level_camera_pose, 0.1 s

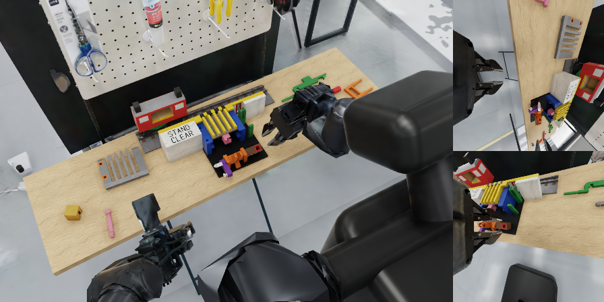R 121 881 647, -38 92 12, 52 32 -79, 23. L -107 955 406, 17 75 64, 90 -39 22, 24. Camera 1080, 0 83 56, 100 0 0
R530720412462592512552532421023 L473739351517575564590461522024

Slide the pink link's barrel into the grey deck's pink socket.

R539721416464593509553529420024 L465737349510576564592469523024
